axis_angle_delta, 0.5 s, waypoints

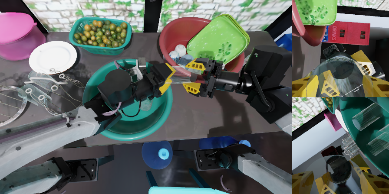R 277 -140 243, 44 84 -31, -59 1 -81, 54. L 274 -77 243, 43 -90 -4, 8 0 100, 51. Camera 65 29 570, 39 -7 -92, -7 -100 4

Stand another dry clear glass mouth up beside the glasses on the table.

right position: 0.2 -1.6 0.1; rotation: -0.68 -0.66 -0.33 0.5; gripper: 4.0
left position: 0.0 1.3 0.1; rotation: -0.64 -0.77 -0.06 0.5; gripper: 7.8
